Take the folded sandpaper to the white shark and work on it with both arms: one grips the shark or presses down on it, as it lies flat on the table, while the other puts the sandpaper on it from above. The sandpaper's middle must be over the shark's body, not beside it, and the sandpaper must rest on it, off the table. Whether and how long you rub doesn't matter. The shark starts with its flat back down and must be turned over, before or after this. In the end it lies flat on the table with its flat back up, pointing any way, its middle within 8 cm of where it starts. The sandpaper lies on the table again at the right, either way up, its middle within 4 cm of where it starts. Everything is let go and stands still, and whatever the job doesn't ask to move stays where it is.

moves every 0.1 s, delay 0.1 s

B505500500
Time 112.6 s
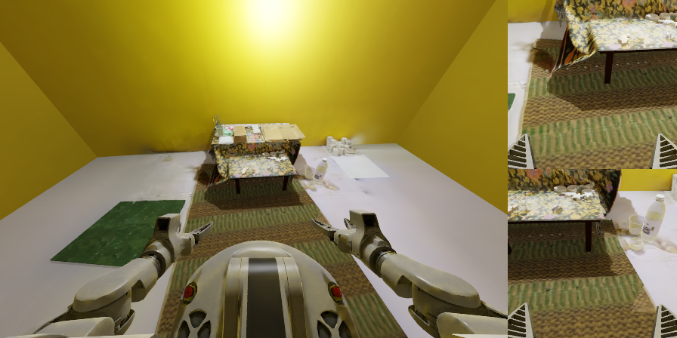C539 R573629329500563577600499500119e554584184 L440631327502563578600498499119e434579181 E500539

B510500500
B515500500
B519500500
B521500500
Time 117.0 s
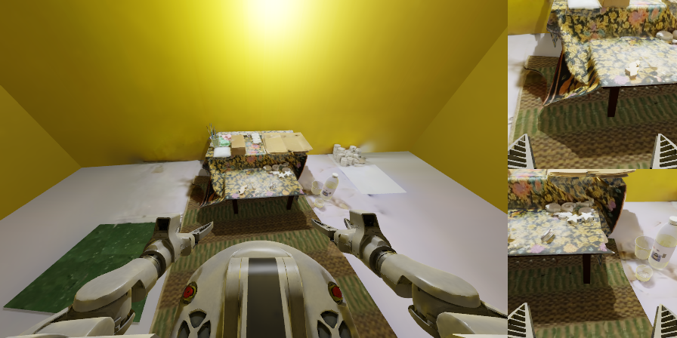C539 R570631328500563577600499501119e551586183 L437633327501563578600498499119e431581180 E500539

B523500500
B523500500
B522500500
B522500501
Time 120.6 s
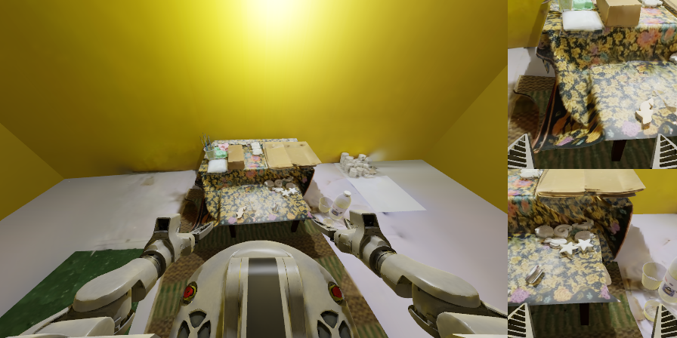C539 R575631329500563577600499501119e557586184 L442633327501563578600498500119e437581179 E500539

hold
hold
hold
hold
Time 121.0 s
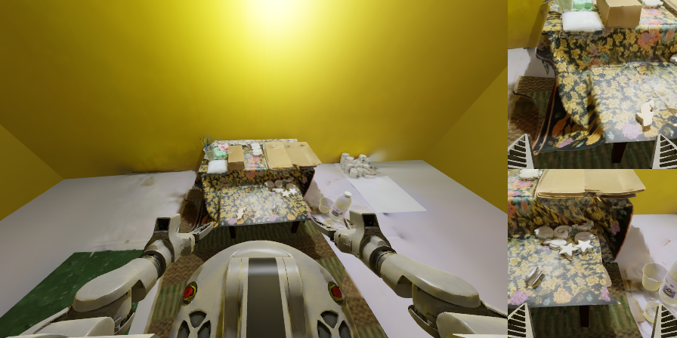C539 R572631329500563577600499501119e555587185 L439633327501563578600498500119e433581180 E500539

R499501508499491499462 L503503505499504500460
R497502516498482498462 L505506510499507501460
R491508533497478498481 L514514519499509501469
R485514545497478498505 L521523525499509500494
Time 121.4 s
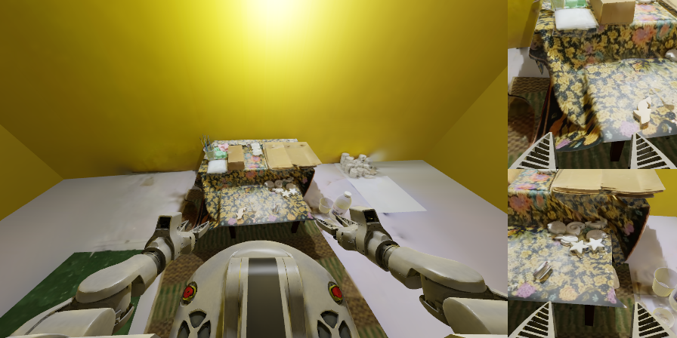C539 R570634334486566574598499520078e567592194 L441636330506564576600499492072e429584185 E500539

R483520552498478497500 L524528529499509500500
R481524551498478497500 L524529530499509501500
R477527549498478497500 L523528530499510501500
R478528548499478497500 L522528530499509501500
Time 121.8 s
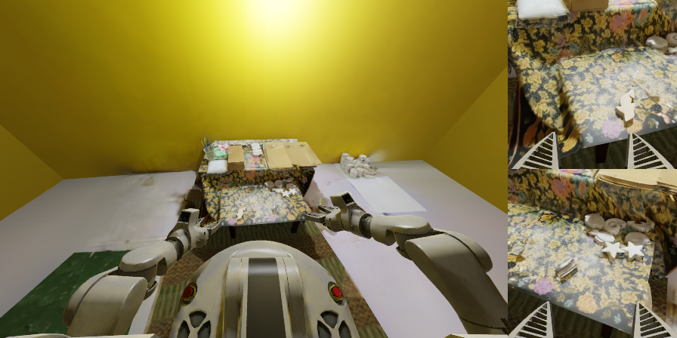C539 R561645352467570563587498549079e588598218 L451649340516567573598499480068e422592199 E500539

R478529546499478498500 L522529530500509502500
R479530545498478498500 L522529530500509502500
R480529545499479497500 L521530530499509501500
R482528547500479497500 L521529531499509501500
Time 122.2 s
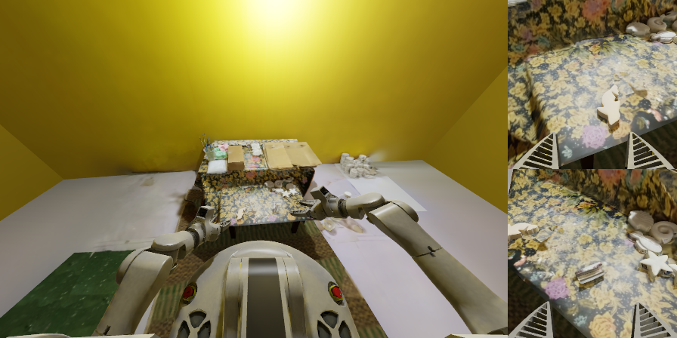C539 R549661366450574546568500574079e597596243 L461662350524569569595499468068e417597214 E500539

R483524543500479497500 L517526529500509501500
R485519540500479497500 L514523526500509502500
R489510530500479498500 L509515519500509502500
R491502522499479499500 L505508514500509501500
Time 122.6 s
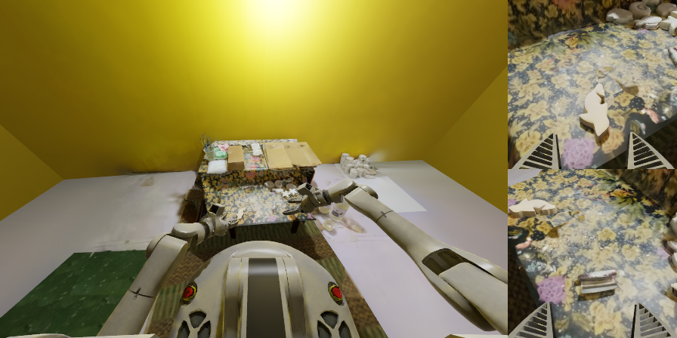C539 R542673377442577526542501591079e594593267 L468672358532570564590499456068e414599226 E500539

R496496515500488499500 L500503508500505501500
R498492512502497500500e498493513 L500500504
R500497503 L502499501
hold
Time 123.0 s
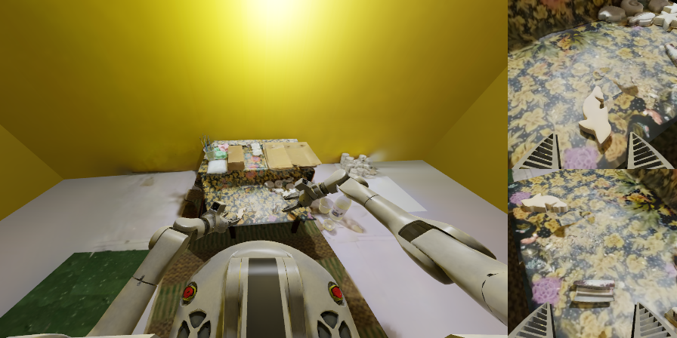C539 R541673380440578520533501595079e590589278 L468673360534570563588500452068e412598231 E500539

R498498501
R498498501
hold
hold
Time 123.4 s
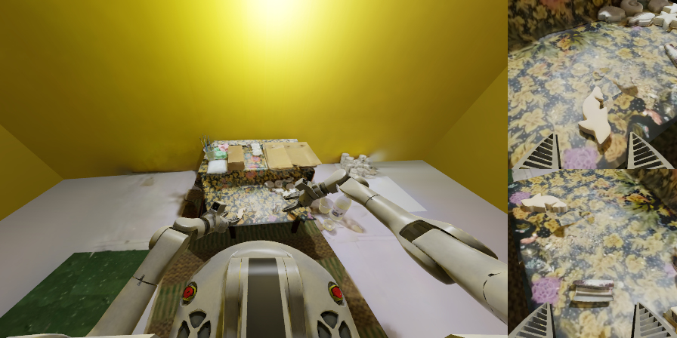C539 R541672380440577520532501595079e590589279 L468673360534570563588500452068e412598232 E500539

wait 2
R489507503500500500495 L505507508
R478514506500500500495 L509515516
R472519507 L511518523
R472521508 L510519525
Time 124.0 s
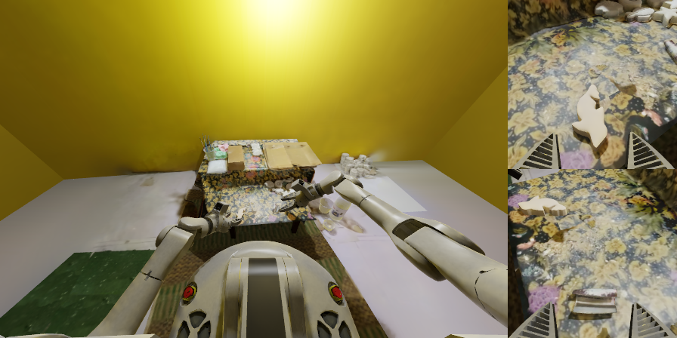C539 R534677382439577520533501595074e585590281 L472679364535571561587499451068e414599236 E500539

R477520507500501500500 L508517522
R482517506 L505514518
R490513503 L503509513
R494508502 L501505509
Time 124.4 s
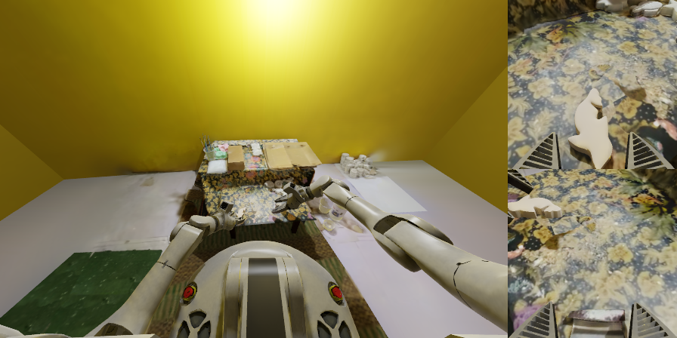C539 R527684384439577521534501594074e578591284 L475686370535571562588499452068e417601242 E500539

R499504502500500500495 L500501506501500500495
R501503501500500500495 L499499503501500500495
R501502500500500500493 L499499502501500500493
R500501499500500500493 L500499501501500500493
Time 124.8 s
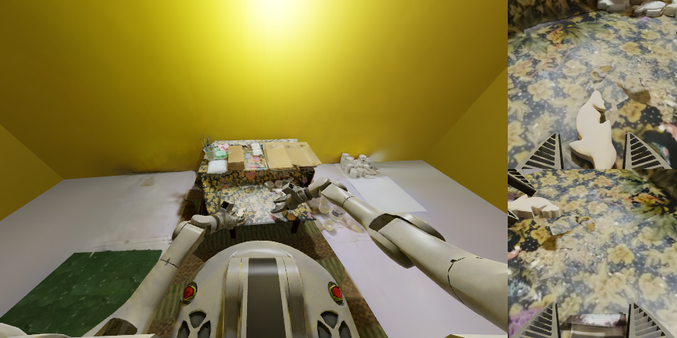C539 R526685384439576521534501594067e576590285 L475686371535570562588499452061e418601244 E500539

R501501500500500499493 L500499501501500500493
R501501500500500499493 L499500500500500500493
R502502499500500499493 L499500500500500500493
R501501499500500500493 L500500500500500500493
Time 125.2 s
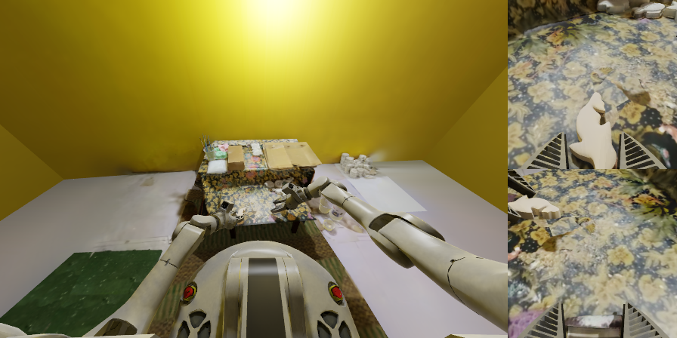C539 R526684385439576521534501594056e576590285 L475686371535570562588499452048e418601243 E500539

R501502499500500500493 L500500500500500501493
R501502499500500500493 L500500500500500500493
R501501499500500500493 L500500500500500500495
R501501499500500500493 L500500500500500500495
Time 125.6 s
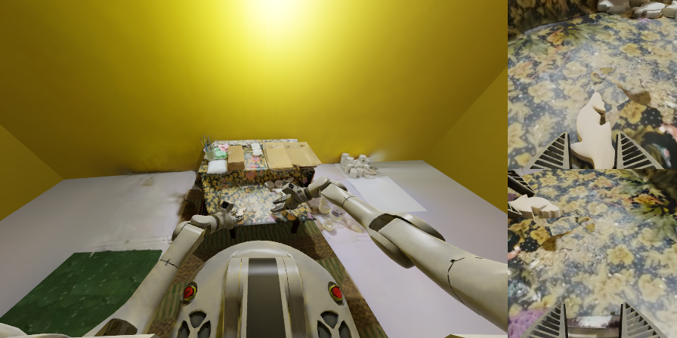C539 R526684385439576521534501594052e576590285 L475686371535570562588500452045e418601243 E500539

R500501499500500500495 L500500500500500500507
R500500499500500500507
R498492500
R496483500500502500500
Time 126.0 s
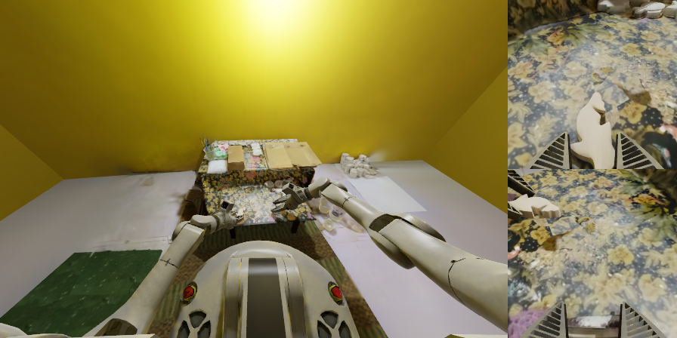C539 R526684385439576521534501594049e577591284 L475686371535570562588500452045e418601243 E500539

R477472503500505500507
R458468505499507500507
R441474505499507500500
R500500500500500500507
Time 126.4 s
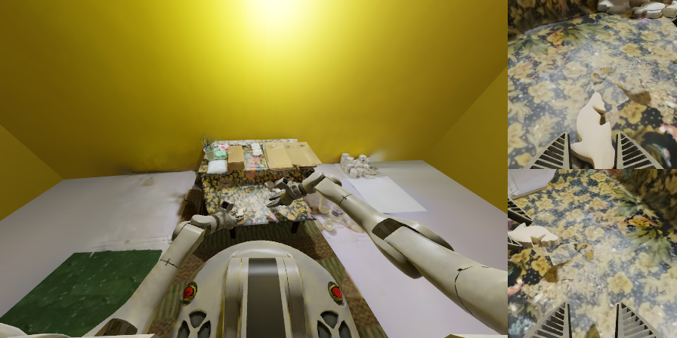C539 R513673387442577526542501591045e578593281 L475686371535570562588500452045e418601243 E500539

R500500500500500500500
R500497504
R486492502
R497498501
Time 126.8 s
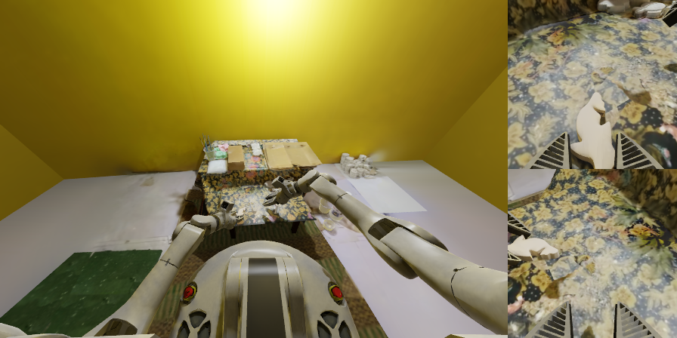C539 R514674387442577526542501591042e576593281 L475686371535570562588500452045e418601243 E500539

R498498501
R499498501
R499498501
R499498501
R509498498500497500539
R519497495500494500539
R535497492500492500522
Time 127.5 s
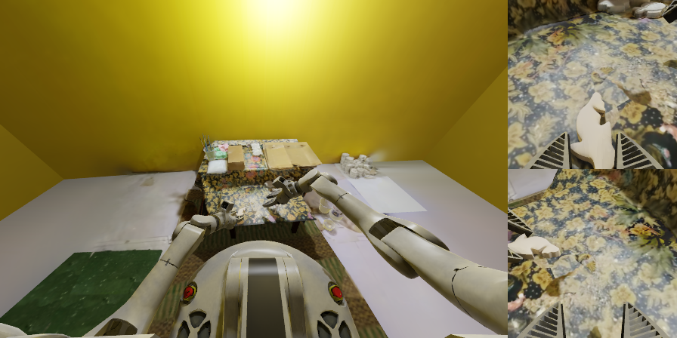C539 R517674386442578524539501592077e579592281 L475686371535570562588500452045e418601243 E500539

R546496489500492501500
R547496489500493500500
R543495492501493500500
R529495495501493501500
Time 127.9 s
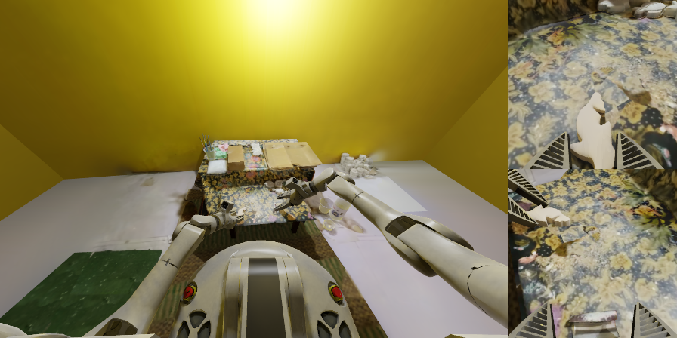C539 R533673381439578517528501596079e585589282 L475686371535570562588500452045e418601243 E500539

R519496498500493501500
R507496499500495501500
R501496502e504495504
R499498500e505497501
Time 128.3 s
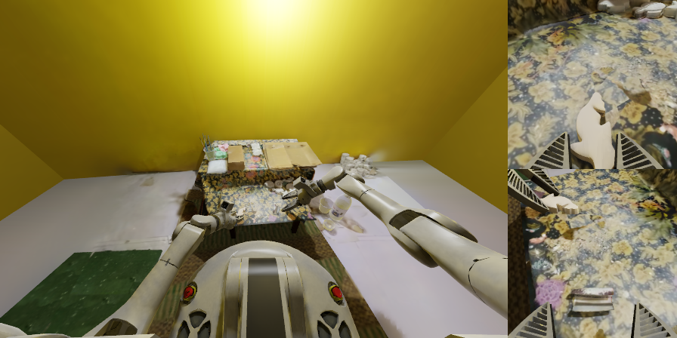C539 R538673380438577513522501598079e587587285 L475686371535570562588500452045e418601243 E500539

R502497503
R500497502
R499497501
R499498501
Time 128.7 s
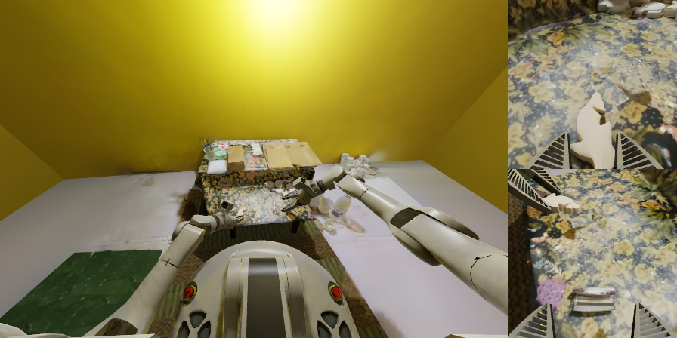C539 R538673380438577513522501598079e588586285 L475686371535570562588500452045e418601243 E500539

hold
hold
hold
hold
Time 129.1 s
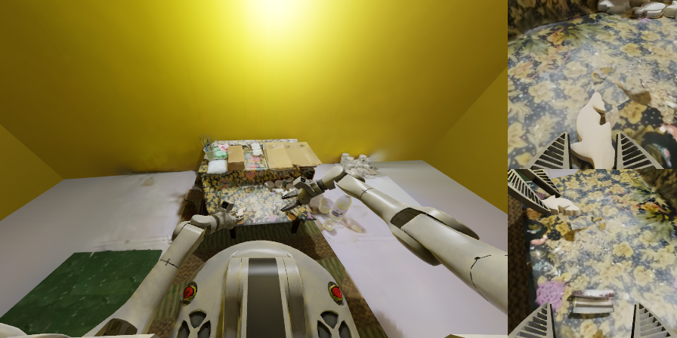C539 R538672381437577514522500598079e586586286 L475686371535570562588500452045e418601243 E500539

hold
R491508501500500500496
R482516503
R476522505
R476524506
R480520505
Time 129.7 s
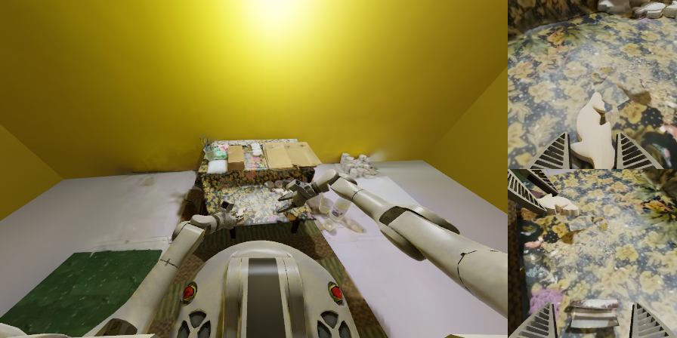C539 R531680382437577514522501597075e580586289 L475686371535570562588500452045e418601243 E500539

R484517504
R490512503
R493508502
R498504501500500500495
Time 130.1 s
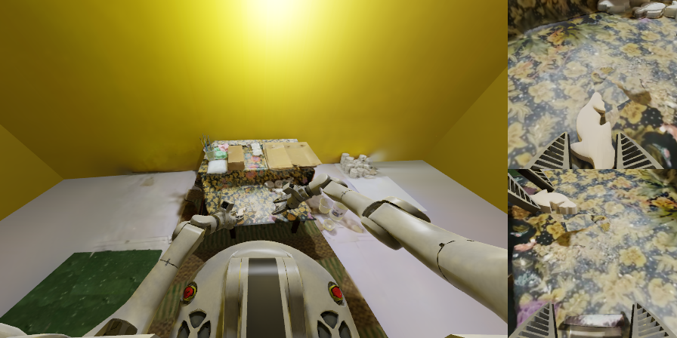C539 R526685383437576514522501597075e572585293 L475686371535570562588500452045e418601243 E500539

R500502500500500500495
R501501500500500499493
R500501500500500499493
R502503499500500499493
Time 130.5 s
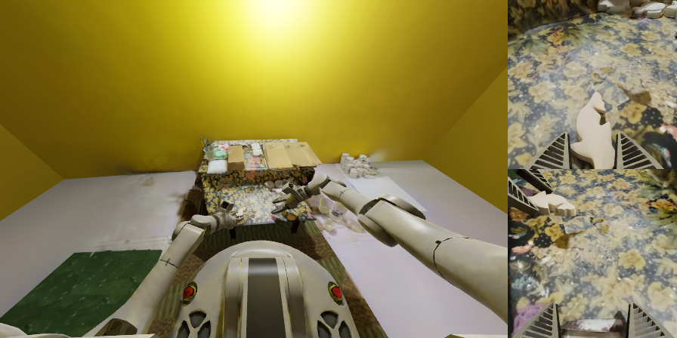C539 R525684384437576514522501597063e571585294 L475686371535570562588500452045e418601243 E500539

R502504498499500499493
R501502498500500500493
R500499500500500500493e503500500
R501501499500500500493
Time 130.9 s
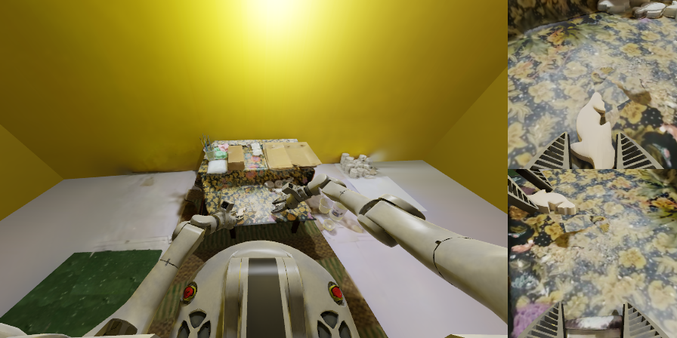C539 R526685383437576514522501598056e571585294 L475686371535570562588500452045e418601243 E500539

R501501500499500500493
R500500500500500500493
R500499501500500500493e504501498
R501501499500500500494
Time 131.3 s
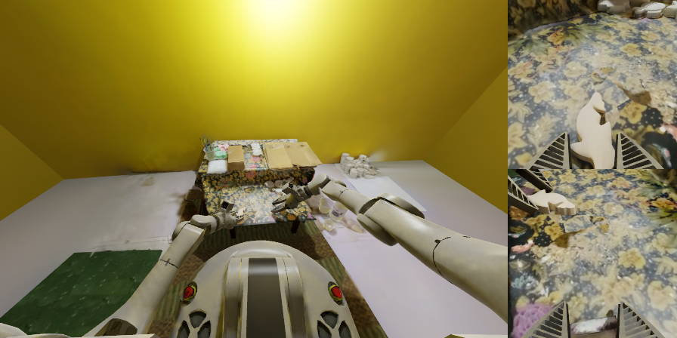C539 R525686382437577513522502598045e571584294 L475686371535570562588500452045e418601243 E500539

R502497504
R499498502
hold
hold
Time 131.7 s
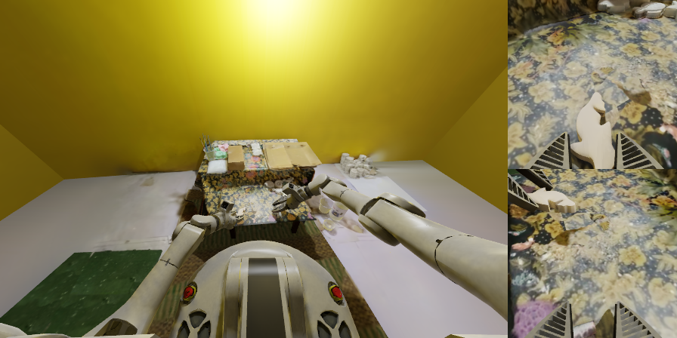C539 R526685383437577514522501597042e572584294 L475686371535570562588500452045e418601243 E500539

hold
hold
hold
hold
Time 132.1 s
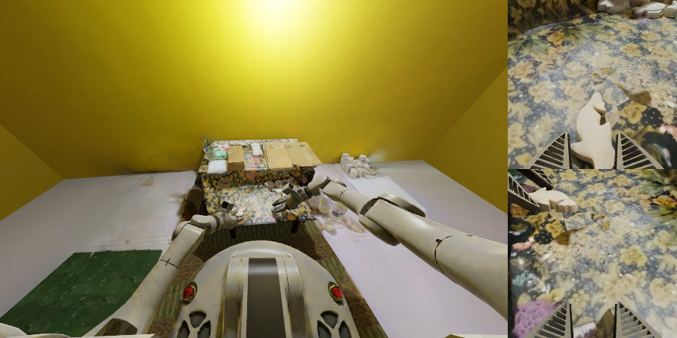C539 R526685383437577514522501597042e572584293 L475686371535570562588500452045e418601243 E500539

hold
R500496500
R499492500
R500488497499510500518
R502485495499519500518
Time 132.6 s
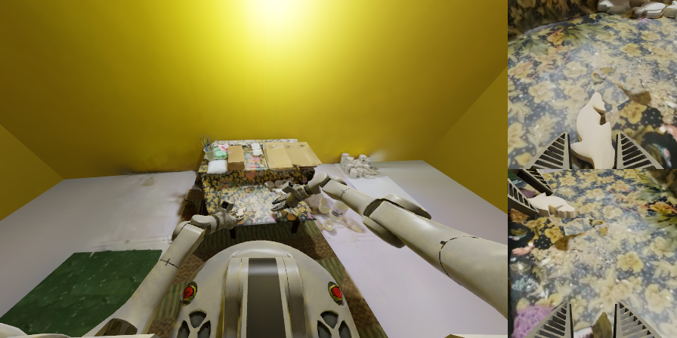C539 R525681385437576517525500597048e578587288 L475686371535570562588500452045e418601243 E500539

R506487486498524499511e547522441
R507489479497525498500e535520443
R507492475497524498500e521518448
R505495473497522499500
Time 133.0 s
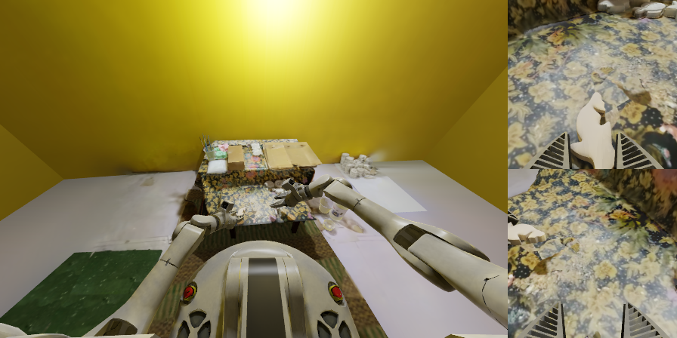C539 R527673384447576537556499583058e589593271 L475686371535570562588500452045e418601243 E500539

R504497474498521500500
R503498473498521500500
R502501471497521501500
R501502471497522501500
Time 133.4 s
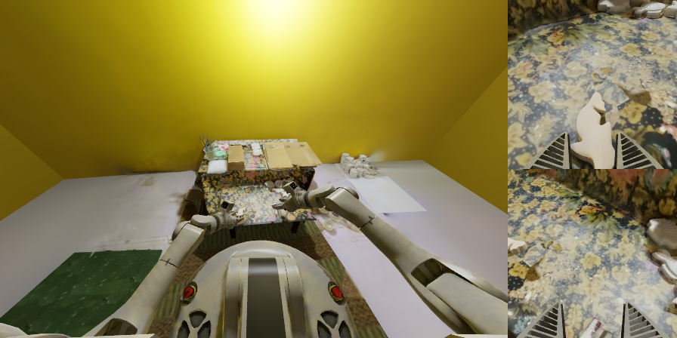C539 R530669378461576551579499561058e585600255 L475686371535570562588500452045e418601243 E500539

R501505472498522501500
R500506472498521501500
R502509476498522501500
R503510481499523501500
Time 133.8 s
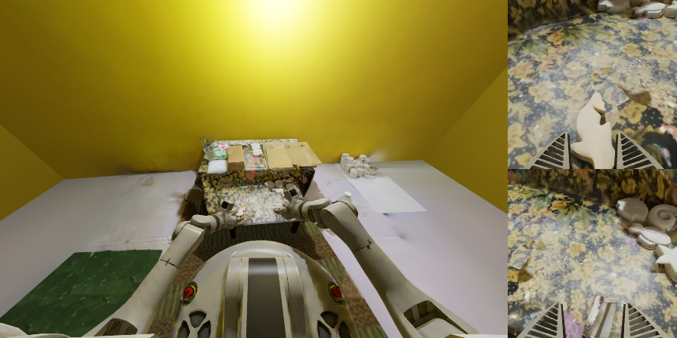C539 R533669370478577560594500534058e568606242 L475686371535570562588500452045e418601243 E500539

R500510488499522501500
R499509494498522501500
R499505498499514501500
R498503497499505501500
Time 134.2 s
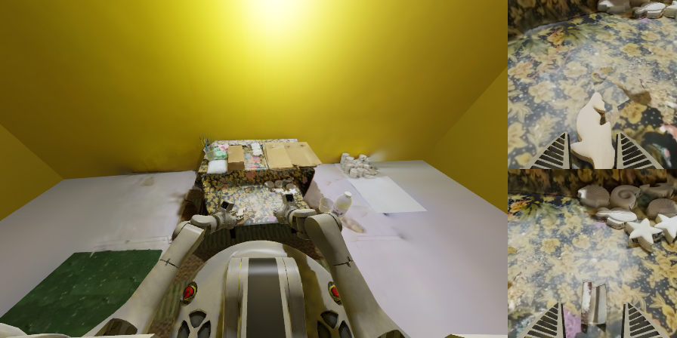C539 R532672368494577564600501508058e550606235 L475686371535570562588500452045e418601243 E500539

R504503498
R505503498
R505502498
R505502498
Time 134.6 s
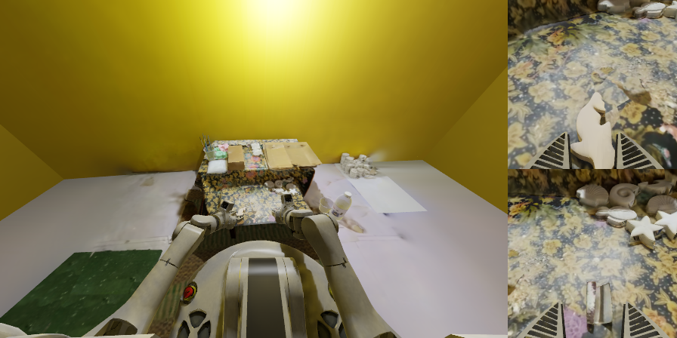C539 R532672367494577563600501508058e548606234 L475686371535570562588500452045e418601243 E500539

R503502498
R502501499
hold
hold
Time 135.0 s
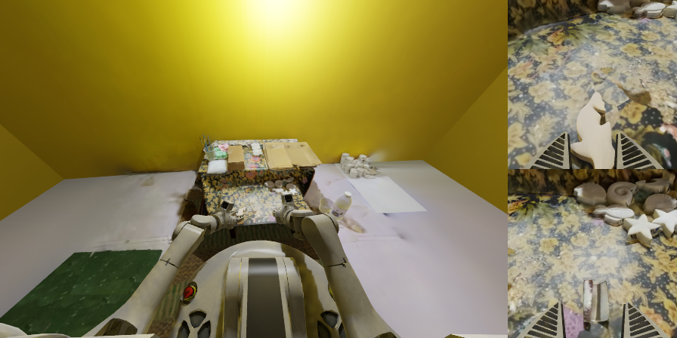C539 R533672367495577563600501507058e548606235 L475686371535570562588500452045e418601243 E500539

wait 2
R500508509501500500495
R500517518501499500495
R499520525
R498520527501498501500
R497517523
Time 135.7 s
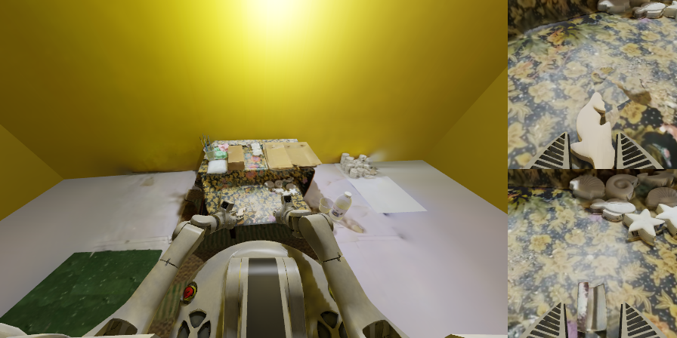C539 R534681374494577563600501508053e549606239 L475686371535570562588500452045e418601243 E500539

R497514519
R496509513502498500500
R496505509502498500500
R497501505501498500495
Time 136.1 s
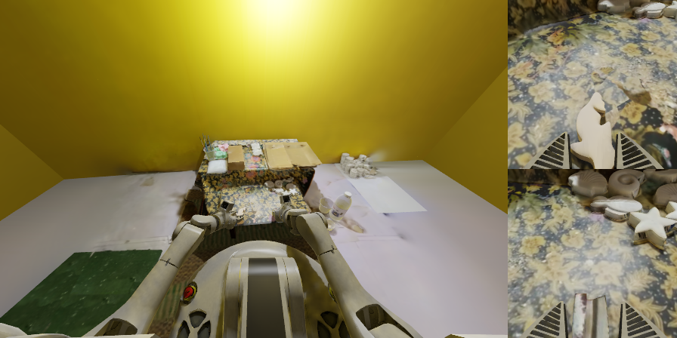C539 R534686378493577564600501509053e550606243 L475686371535570562588500452045e418601243 E500539

R496498504501499501495
R497498503501499501493
R497499502500499501493
R497499501500499500493
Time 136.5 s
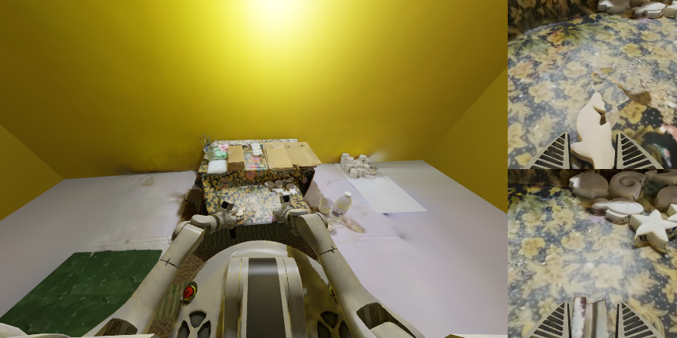C539 R534686379493576564599501510041e551606244 L475686371535570562588500452045e418601243 E500539

R497499501500500500493
R497499501500500500493
R498499501500500500493
R499499501500500500493
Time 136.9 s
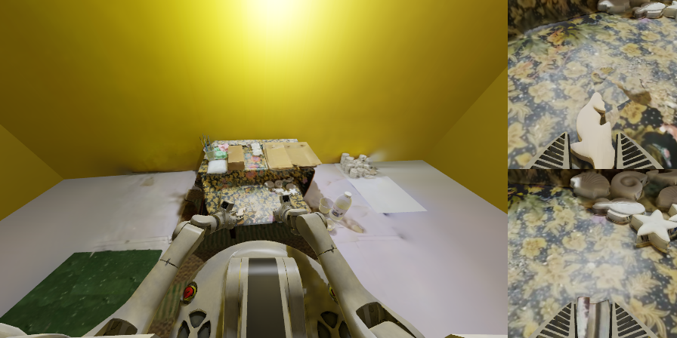C539 R533686379493576564599501510031e550606244 L475686371535570562588500452045e418601243 E500539

R500500500500500500493
R500500500500500500495
R499500500500500500495
hold
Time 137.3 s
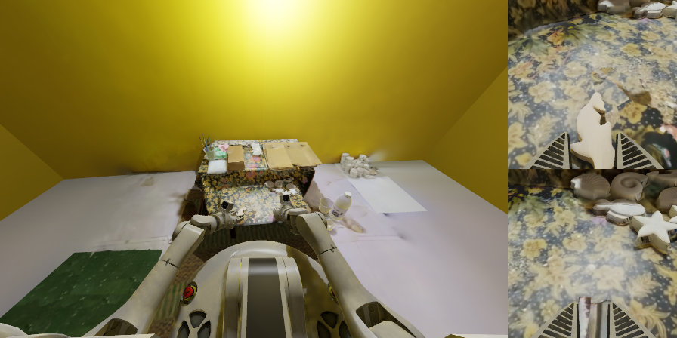C539 R533686379493576564599501510028e551606244 L475686371535570562588500452045e418601243 E500539

R500500500500500500507
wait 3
R498492500500497501500
R496484501501495501500
R479474505502488501500
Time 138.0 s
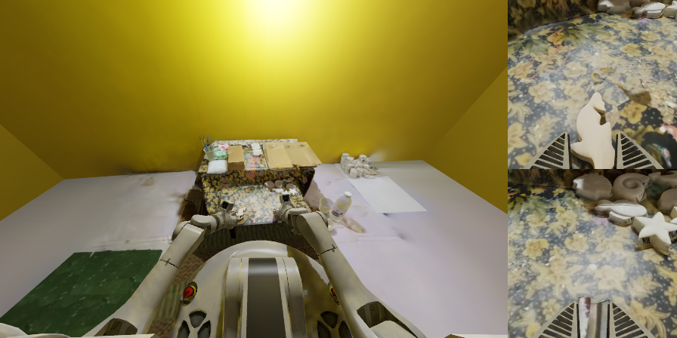C539 R533683379491576564599501513028e553606245 L475686371535570562588500452045e418601243 E500539

R462469507502483501500
R451472511503481502500
R446478513504480502500
R443486512503480502500
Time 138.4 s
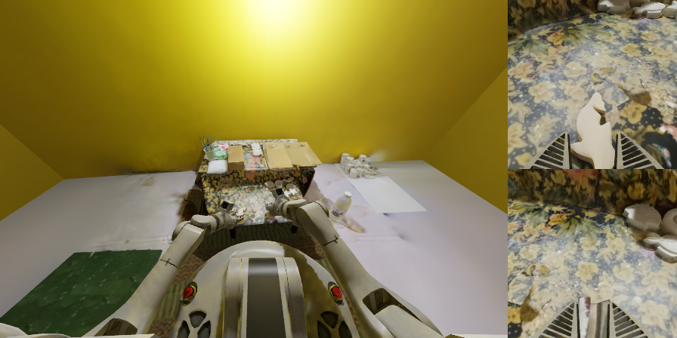C539 R513674382472574562592502539028e558606251 L475686371535570562588500452045e418601243 E500539

R443489513503481501500
R442494511504481501500
R442497510504481502500
R451503506504481502500
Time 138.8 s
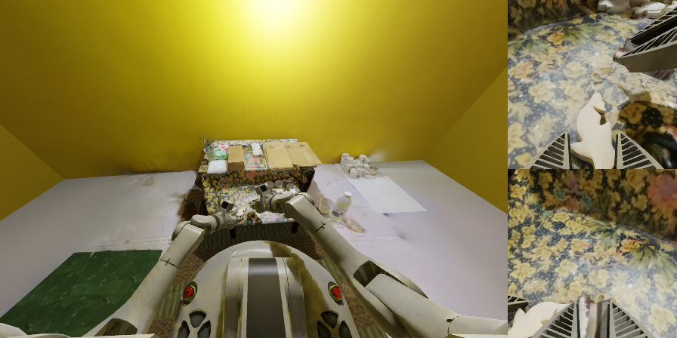C539 R488673384454571553578503563028e560604262 L475686371535570562588500452045e418601243 E500539

R457505503504481501500
R475507500504483501500
R488504499503486501500
R499503501502492500500
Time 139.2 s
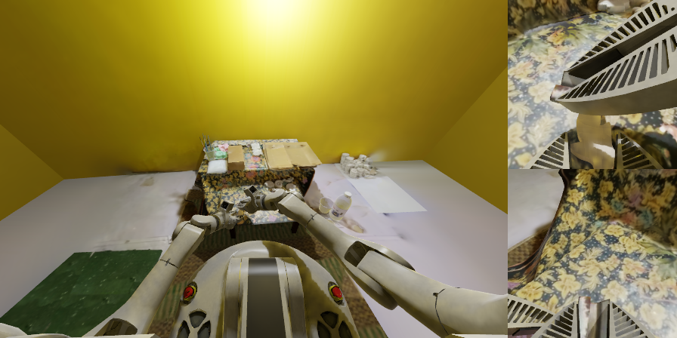C539 R475676382441568543560502580028e561601270 L475686371535570562588500452045e418601243 E500539

R501500502
hold
hold
hold
